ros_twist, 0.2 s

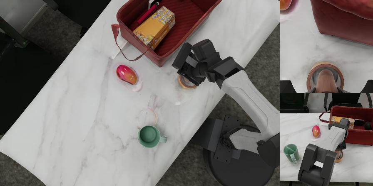R 236 -202 86, 35 -9 -93, -20 -98 2, 40. Camera 391 17 944, 3 -10 -99, -95 -31 0

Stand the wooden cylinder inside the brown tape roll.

twist: {linear: {x: 0.000, y: 0.000, z: -0.003}, angular: {x: 0.00, y: 0.00, z: 0.00}}
gripper: {position: 0.000}
